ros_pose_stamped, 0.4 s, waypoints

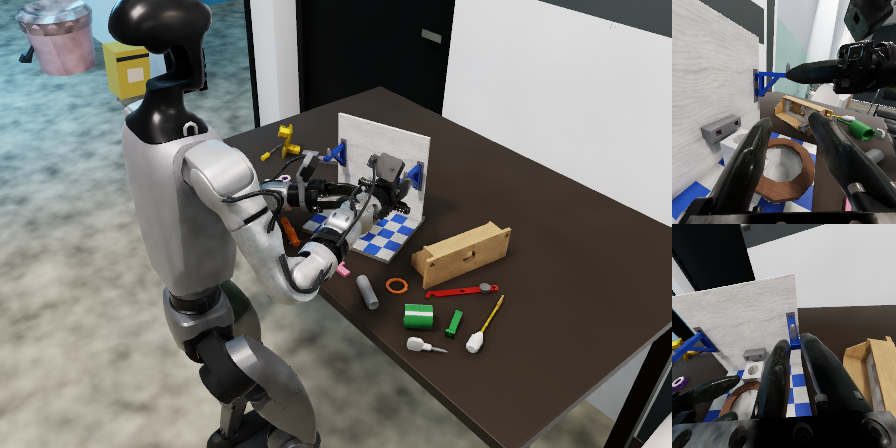R 377 -116 155, 91 38 -15, 38 -92 0, 11. L 319 -42 106, 69 -71 11, -72 -68 14, 40. Camera -293 -829 783, 47 65 -60, 81 -58 0
right_pose: {position: {x: 0.3765, y: -0.1163, z: 0.1547}, orientation: {x: -0.743, y: -0.148, z: -0.641, w: 0.125}}
right_gripper: {position: 0.0109}
left_pose: {position: {x: 0.3186, y: -0.0419, z: 0.1063}, orientation: {x: 0.631, y: -0.215, z: 0.665, w: 0.337}}
left_gripper: {position: 0.0396}

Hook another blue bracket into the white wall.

right_pose: {position: {x: 0.3861, y: -0.1133, z: 0.1547}, orientation: {x: -0.741, y: -0.147, z: -0.643, w: 0.124}}
right_gripper: {position: 0.0000}
left_pose: {position: {x: 0.3187, y: -0.0416, z: 0.1072}, orientation: {x: 0.632, y: -0.216, z: 0.664, w: 0.337}}
left_gripper: {position: 0.0403}
